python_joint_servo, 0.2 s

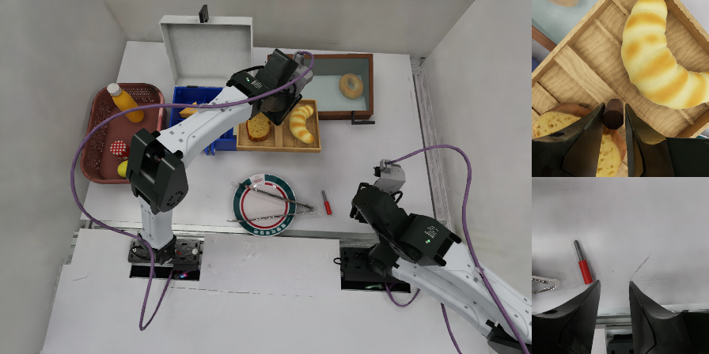R joints 50 34 32 -56 33 46, 151 -238 127, 69 -1 -72, -8 -99 -6, 30. L joints -40 115 103 -41 3 3, 392 -11 160, 43 -40 -81, -67 -74 0, 18. Camera -26 25 839, 31 0 -95, 5 -100 2
right.servo_j([0.866, 0.589, 0.558, -0.976, 0.569, 0.800])
right.gripper.move(0.030)
left.servo_j([-0.690, 2.004, 1.799, -0.713, 0.054, 0.048])
left.gripper.move(0.018)

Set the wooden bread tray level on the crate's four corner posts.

right.servo_j([1.183, 0.863, 0.487, -0.883, 0.850, 1.319])
left.servo_j([-0.558, 1.865, 1.696, -0.664, 0.183, 0.191])
left.gripper.move(0.000)
